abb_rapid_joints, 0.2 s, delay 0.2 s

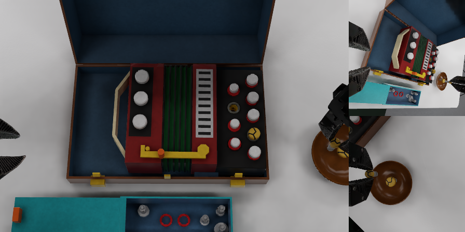R joints -127 -31 159 -109 156 -4 -35, 415 -233 102, 1 0 -100, -71 -70 -1, 14. L joints -31 91 -53 -118 49 10 -37, 375 243 155, 24 -69 -68, -94 -33 0, 30. Camera 159 0 861, 36 2 -93, 3 -100 -1
T_ROB_R: MoveAbsJ [-127.4,-31.4,159.0,-109.4,155.5,-3.7,-35.1], vmax, fine, tool0;
T_ROB_R: g_MoveTo 14.0;
T_ROB_L: MoveAbsJ [-31.1,91.0,-53.1,-118.0,49.3,9.9,-37.0], vmax, fine, tool0;
T_ROB_L: g_MoveTo 30.0;

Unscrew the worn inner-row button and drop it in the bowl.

T_ROB_R: MoveAbsJ [-126.0,-32.9,160.0,-110.4,153.6,-7.1,-33.4], vmax, fine, tool0;
T_ROB_R: g_MoveTo 0.0;
